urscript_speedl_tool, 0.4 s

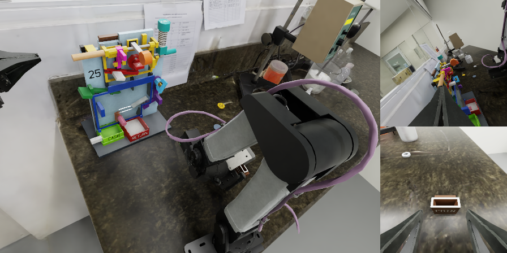R 259 554 346, 78 50 37, 43 1 -90, 64. L -230 254 332, 78 -14 61, 59 48 -65, 0. Camera 597, 15 74 66, 98 -20 0

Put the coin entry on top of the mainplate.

speedl(in_tool([0.001, 0.001, 0.023, 0.01, 0.00, 0.00]), a=5) # right
rq_move(72) # right
speedl(in_tool([0.000, 0.000, 0.000, 0.00, 0.00, 0.00]), a=5) # left
rq_move(255) # left
